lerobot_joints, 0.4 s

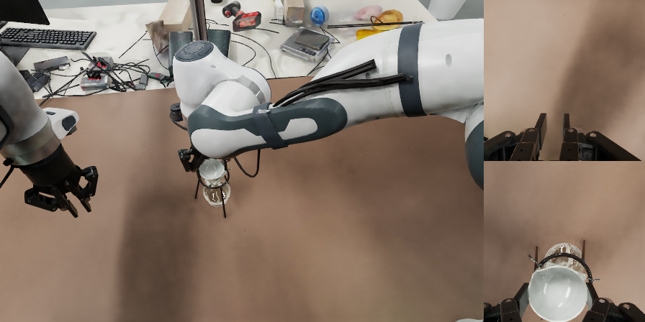R joints 33 40 21 -83 -15 119 42, 469 14 154, -1 -1 -100, 24 -97 0, 67. L joints -25 -14 -6 -141 -8 122 -47, 351 293 231, -13 -5 -99, 37 -93 0, 22. Camera -2 -12 811, 60 -7 -80, -12 -99 -1
{"right_j1.pos": 32.8, "right_j2.pos": 39.8, "right_j3.pos": 20.6, "right_j4.pos": -82.7, "right_j5.pos": -14.8, "right_j6.pos": 119.0, "right_j7.pos": 41.5, "right_grip.pos": 76, "left_j1.pos": -25.5, "left_j2.pos": -13.6, "left_j3.pos": -6.0, "left_j4.pos": -141.5, "left_j5.pos": -8.0, "left_j6.pos": 122.3, "left_j7.pos": -47.4, "left_grip.pos": 25}

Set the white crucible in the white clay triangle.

{"right_j1.pos": 32.8, "right_j2.pos": 40.0, "right_j3.pos": 20.5, "right_j4.pos": -82.9, "right_j5.pos": -14.9, "right_j6.pos": 119.2, "right_j7.pos": 41.6, "right_grip.pos": 97, "left_j1.pos": -25.5, "left_j2.pos": -13.6, "left_j3.pos": -6.0, "left_j4.pos": -141.5, "left_j5.pos": -8.0, "left_j6.pos": 122.3, "left_j7.pos": -47.4, "left_grip.pos": 26}
